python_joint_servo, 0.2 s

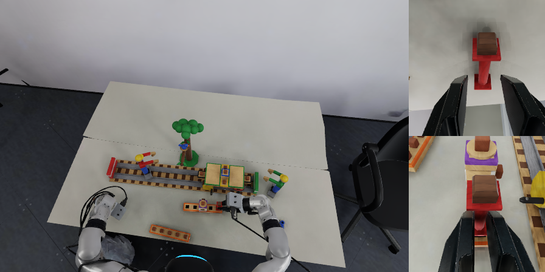R joints -68 -53 72 37 56 -16 67, 306 -75 61, -2 87 -50, 100 2 1, 9. L joints -61 82 -70 26 31 -11 -51, 285 405 29, 20 46 -87, -92 38 -1, 30. Camera 49 -21 1073, 49 3 -87, 9 -100 1
right.servo_j([-1.194, -0.919, 1.257, 0.647, 0.978, -0.286, 1.174])
right.gripper.move(0.009)
left.servo_j([-1.071, 1.438, -1.229, 0.461, 0.543, -0.192, -0.891])
left.gripper.move(0.030)

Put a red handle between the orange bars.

right.servo_j([-1.194, -0.919, 1.257, 0.649, 0.981, -0.286, 1.174])
right.gripper.move(0.000)
left.servo_j([-1.065, 1.399, -1.241, 0.530, 0.557, -0.215, -0.855])
left.gripper.move(0.029)
